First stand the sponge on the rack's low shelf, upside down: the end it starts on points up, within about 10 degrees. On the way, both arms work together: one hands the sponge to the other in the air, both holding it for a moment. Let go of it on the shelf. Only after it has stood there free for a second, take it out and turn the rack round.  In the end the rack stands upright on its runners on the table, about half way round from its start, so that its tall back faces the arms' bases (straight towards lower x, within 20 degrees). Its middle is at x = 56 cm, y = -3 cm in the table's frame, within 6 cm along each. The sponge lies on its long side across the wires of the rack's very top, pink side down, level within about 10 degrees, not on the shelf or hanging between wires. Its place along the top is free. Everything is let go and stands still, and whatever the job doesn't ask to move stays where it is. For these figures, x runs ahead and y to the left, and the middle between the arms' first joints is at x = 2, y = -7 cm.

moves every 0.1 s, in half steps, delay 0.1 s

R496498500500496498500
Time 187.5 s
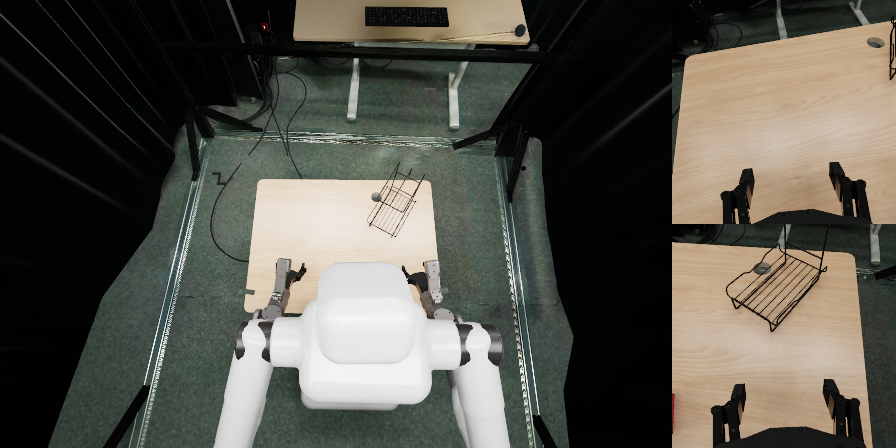C570 R568792316486557581599503515072e586721189 L458794320514556582599500483072e437724192

R494496500502490498500
R486492499502480494500
R486492499501474490500
R482488499503468490500
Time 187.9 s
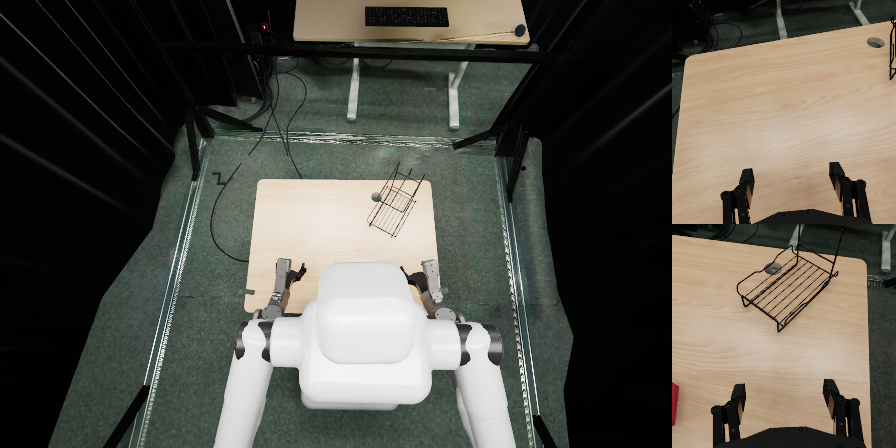C570 R565792315480557580597500525072e590720190 L458794320514556582599500483072e437724192

R480484499503464490500
R478484501503462488500
R478484501505462488500
R478484501505464488500
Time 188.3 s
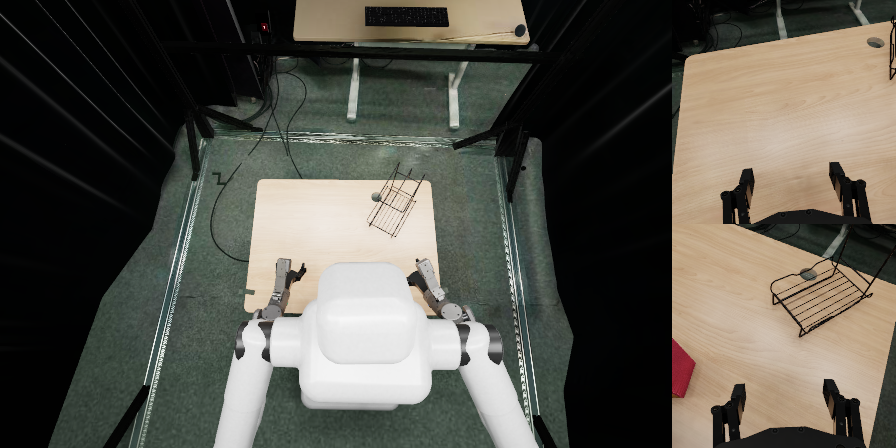C570 R560789315464558573587492549072e602719194 L458794320514556582599500483072e437724192

R478484501505464488500
R478482501505462488500
R480482501505462488500
R478486503505462488500
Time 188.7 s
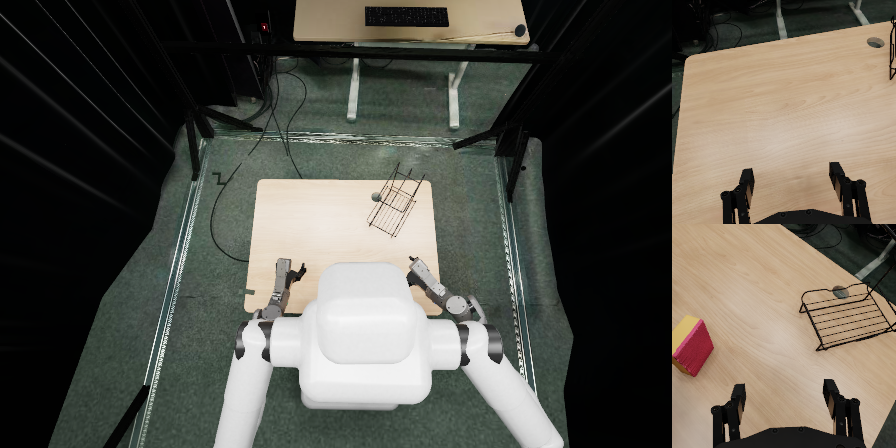C570 R556786314450559563570484570072e613717201 L458794320514556582599500483072e437724192

R478490503505462488500
R478494501503464488500
R478500499503464488500
R478502499505462488500
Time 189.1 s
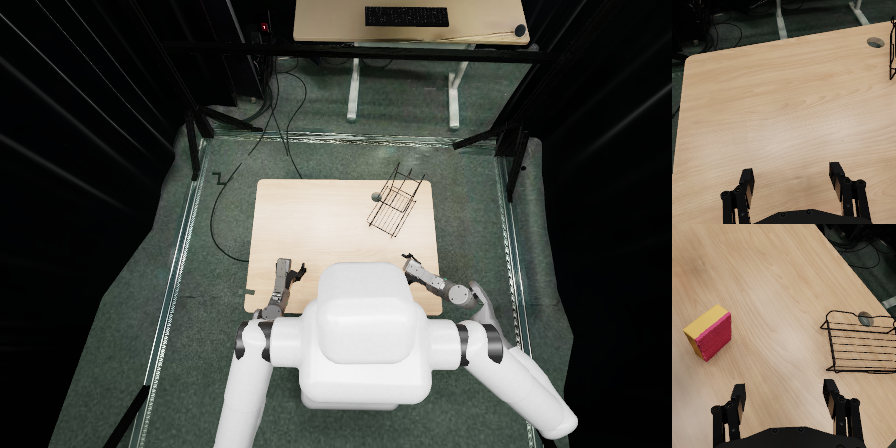C570 R551785314440562550547477585072e622716211 L458794320514556582599500483072e437724192

R478502501505462490500
R478502501503464490500
R480502503503464488500
R478502503505462488500
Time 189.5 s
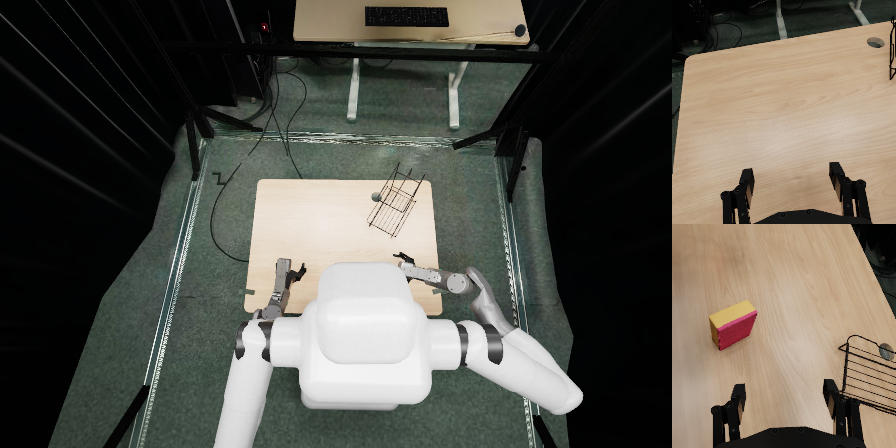C570 R546786313433566534520472594072e628718223 L458794320514556582599500483072e437724192

R478502503505462488500
R478500503505464488500 L504498500500500496500
R478500505505464490500 L506496500499502490500
R478500505505462490500 L512490501497504480500
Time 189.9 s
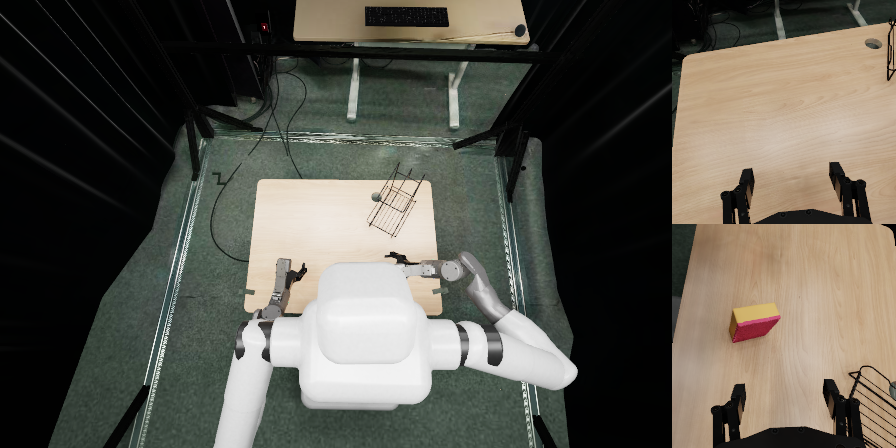C570 R542786312433572517491469595072e629721235 L459793319516556582598498483072e437724192

R476500505505464490500 L514488499497504474500
R476500505505464490500 L518484501498506470500
R476500505505464490500 L520484501496506468500
R476500505505464490500 L518486501496506466500
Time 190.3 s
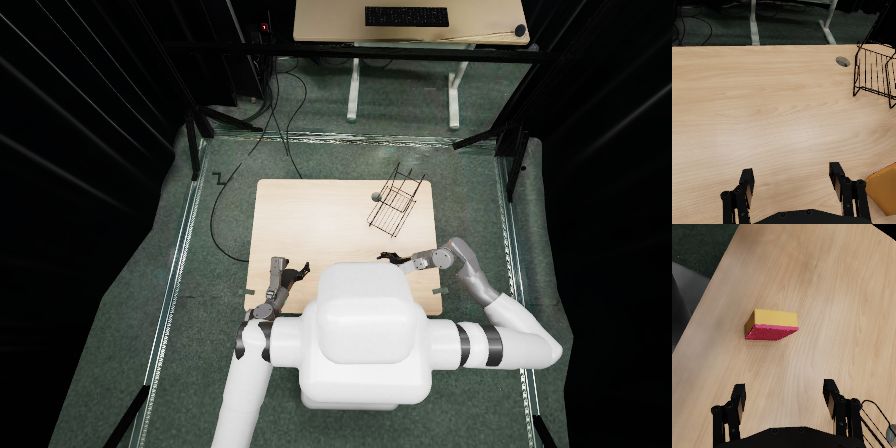C570 R537787311436577501463469588072e627726247 L464791319530553579595476479072e435724193

R474500503503464490500e488506577 L520484503496506464500
R474500503503464490500e490498583 L518486501496506466500
R480500505505462488500 L518484503496506466500
R476500505505462490500 L518486501496508464500
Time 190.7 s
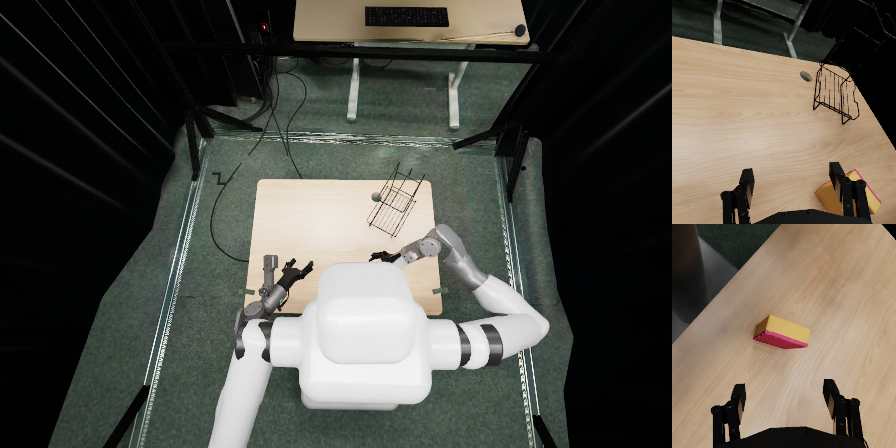C570 R533788311445582486439471574072e623729261 L469787319548544576584451476072e434726195

R474500503505462490500 L520486503496508464500
R476502503505464490500e478484581 L520488503496506466500
R476502503503464490500e485462593 L520484503496506466500
R482508505505462488500 L522486501496506464500
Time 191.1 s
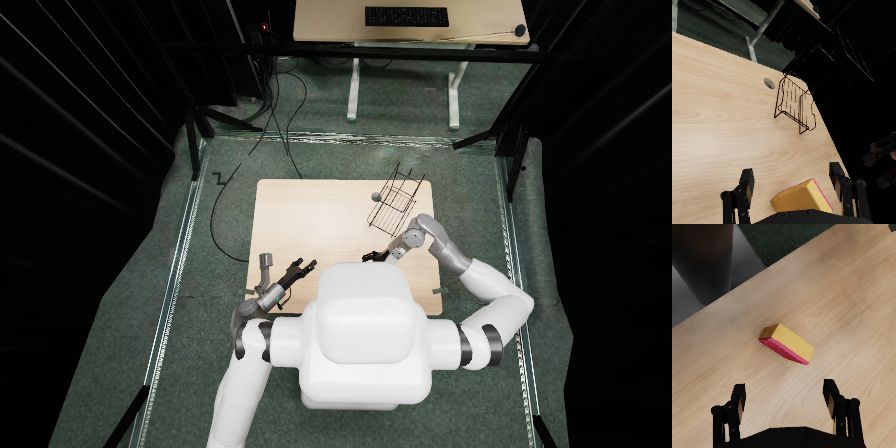C570 R528788310456586475419474554072e617729275 L474783319562531572566429474072e432729198

R480510505505462488500 L522486503496506464500
R478514501503462488500e462462584 L524486501494508464500
R480518503505462488500 L524486501496508464500
R480520505505462488500 L524486503496506464500
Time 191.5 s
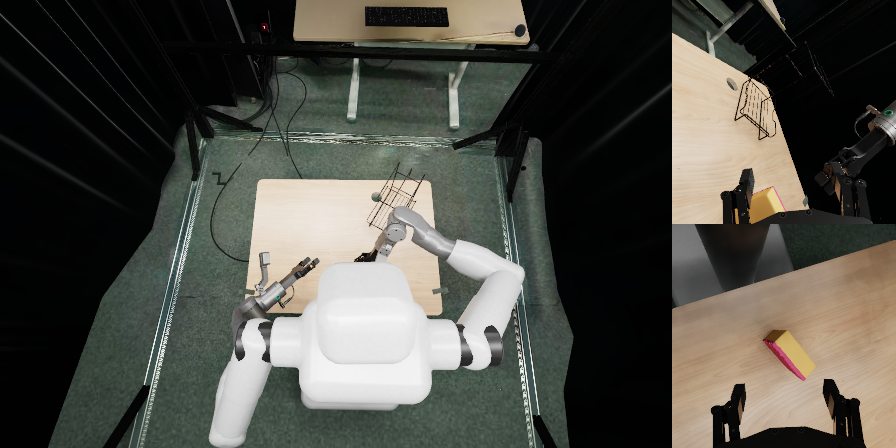C570 R524791310471590467406480529072e611722292 L479779319572515568542413474072e432733202

R480520501505462488500e443464569 L526486503494506462500
R480518503505462488500e439462565 L524486501496506466500
R482518503505462486500 L522490501496506470500
R482518503503466488500 L514492501497504478500
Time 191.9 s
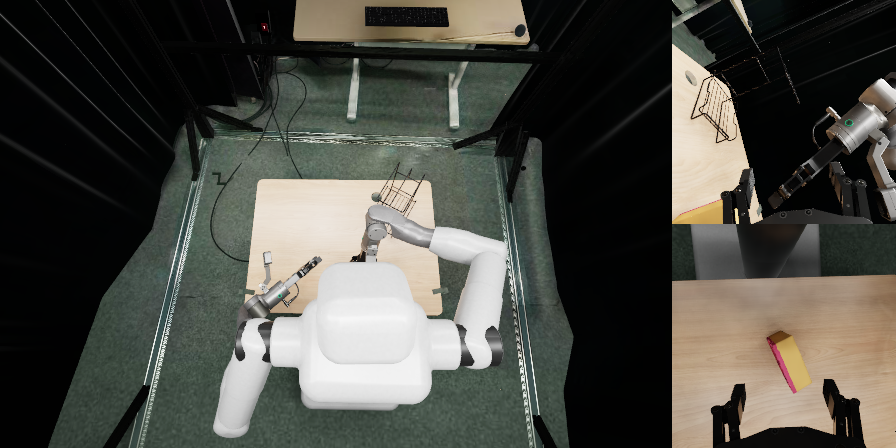C570 R520795310489593464401488501072e599716305 L484776319577498564518405475072e432738207

R482516501503470490500 L508496502499502488500
R488512503504476492500e452470532 L506498502500500492500
R490508501502482494500e459468528 L504498502
R494508504502484494500
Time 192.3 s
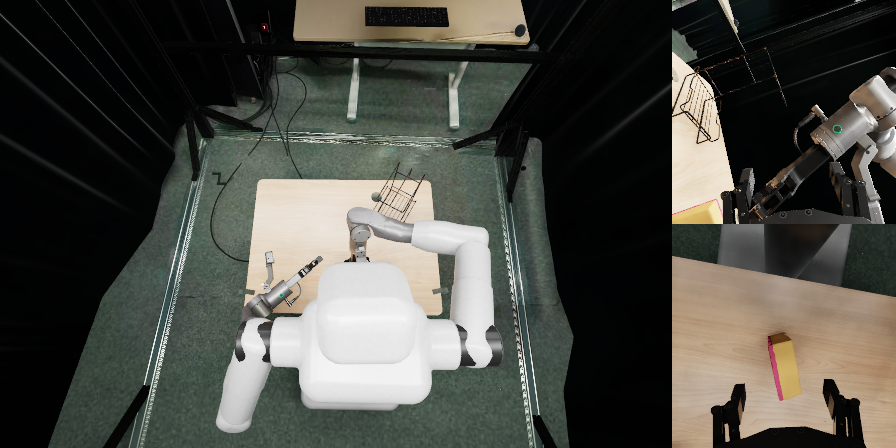C570 R516798309501594465402494481072e588712312 L485775319577492563509403476072e433740209

R494508502502484494500
R494508500502486496500e465472518
R494506502502488496500e465464520
R498504508504488494500
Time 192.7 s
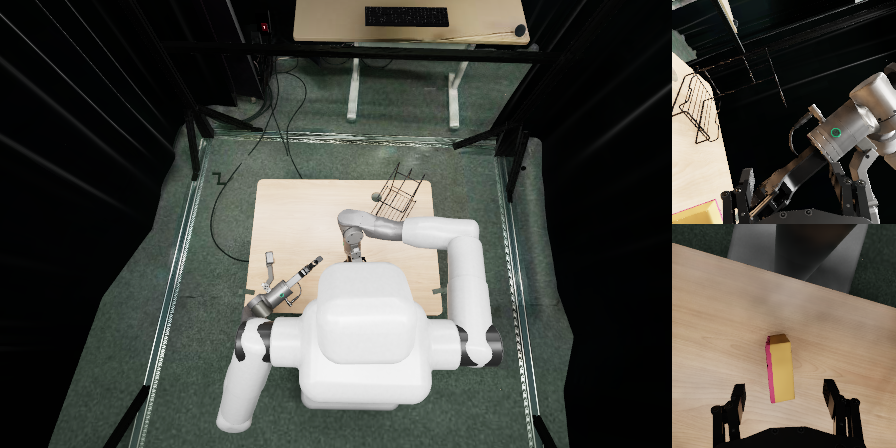C570 R515800309507594466404497471072e581709315 L485775319577491564509403476072e433740209

R498504502502492498500
Re492490504
Re494490504
hold
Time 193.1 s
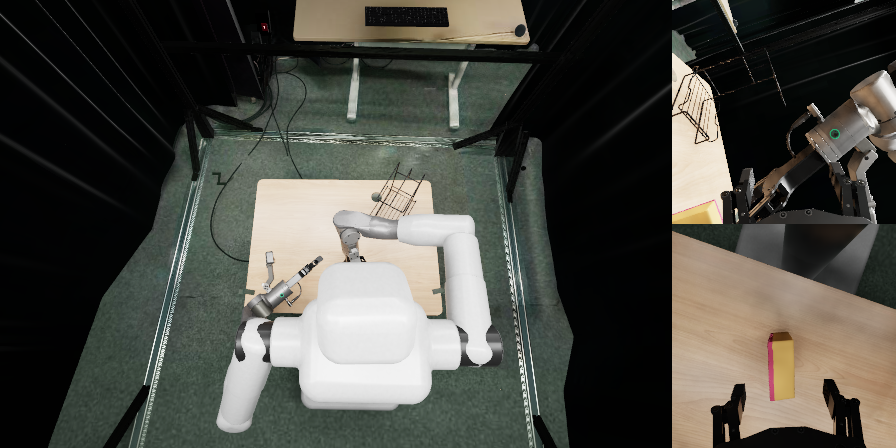C570 R514800310510594467406499467072e578706316 L486775319577491563509403476072e433740209

hold
hold
R500512496500500500487
R500524494500502500487
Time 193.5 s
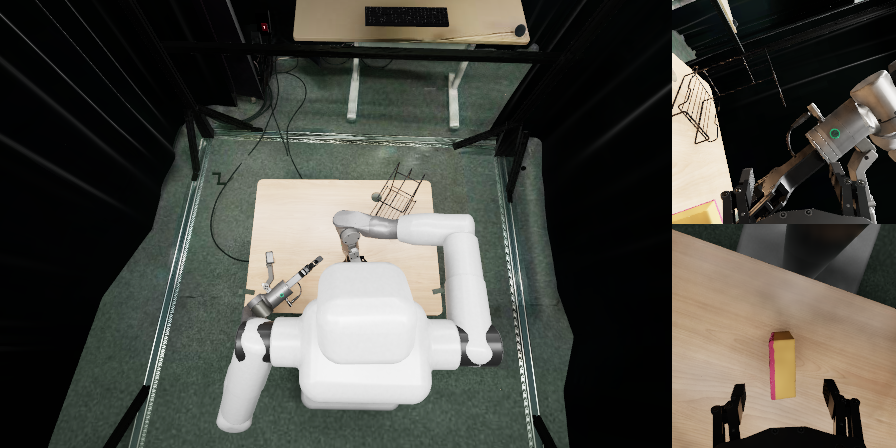C570 R514801310510594468406499467070e577705316 L486775319577491563509403476072e433740209

R503548490500502498492e480502501
R505562486e476506499
R511556489
R509548488
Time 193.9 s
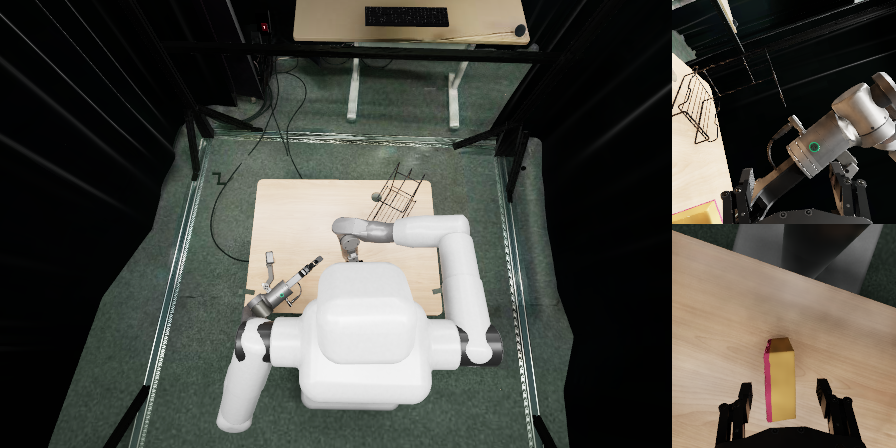C570 R514810308510594468405499468061e574707316 L486775319577491563509403476072e433740209

R505534490
R504522492
R502510496498500500460
R502504498498502500460
